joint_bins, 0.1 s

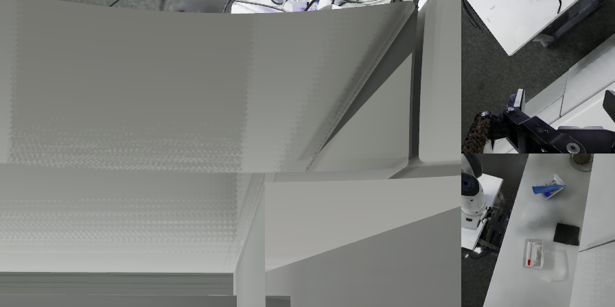R joints -19 -31 -1 -147 -11 104 22, 153 290 159, 12 -24 -96, -76 60 -24, 87. Camera 251 711 1371, 2 -22 -97, -100 -7 0

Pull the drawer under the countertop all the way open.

124 135 125 129 128 133 132 255
